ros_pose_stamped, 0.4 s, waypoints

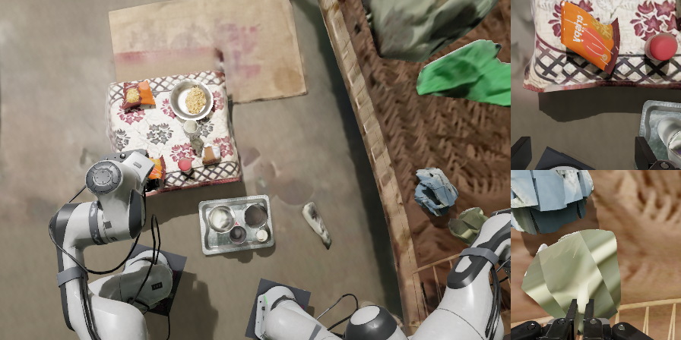R 476 -755 555, 16 -29 -94, 48 -81 33, 9. L 287 345 401, -1 0 -100, 48 -88 0, 88. Camera 289 115 1386, 17 -10 -98, 28 -95 15
right_pose: {position: {x: 0.4757, y: -0.7554, z: 0.5551}, orientation: {x: 0.950, y: 0.261, z: 0.038, w: 0.164}}
right_gripper: {position: 0.0089}
left_pose: {position: {x: 0.2872, y: 0.3446, z: 0.4014}, orientation: {x: -0.968, y: -0.249, z: 0.002, w: 0.001}}
left_gripper: {position: 0.0884}

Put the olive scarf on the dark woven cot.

right_pose: {position: {x: 0.5088, y: -0.7744, z: 0.5153}, orientation: {x: 0.944, y: 0.281, z: 0.047, w: 0.167}}
right_gripper: {position: 0.0002}
left_pose: {position: {x: 0.2872, y: 0.3446, z: 0.4014}, orientation: {x: -0.968, y: -0.249, z: 0.003, w: 0.001}}
